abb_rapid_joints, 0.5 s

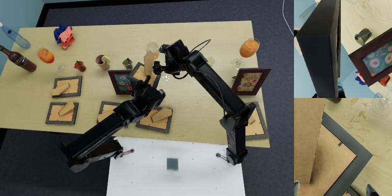R joints 38 119 123 -58 -20 33, 379 63 216, 21 62 -76, 25 -79 -57, 68. L joints -50 73 71 -47 -49 83, 303 149 257, 85 15 -51, -51 49 -71, 13. Camera -14 11 943, 33 14 -93, 5 -99 -13
T_ROB_R: MoveAbsJ [38.0,118.7,123.3,-58.5,-20.0,33.3], vmax, fine, tool0;
T_ROB_R: g_MoveTo 68.4;
T_ROB_L: MoveAbsJ [-49.9,72.9,71.2,-47.3,-48.7,83.4], vmax, fine, tool0;
T_ROB_L: g_MoveTo 13.1;

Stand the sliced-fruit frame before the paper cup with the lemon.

T_ROB_R: MoveAbsJ [37.8,118.1,123.5,-59.0,-20.5,33.0], vmax, fine, tool0;
T_ROB_R: g_MoveTo 68.7;
T_ROB_L: MoveAbsJ [-39.9,61.7,74.3,-50.9,-37.4,99.9], vmax, fine, tool0;
T_ROB_L: g_MoveTo 0.0;
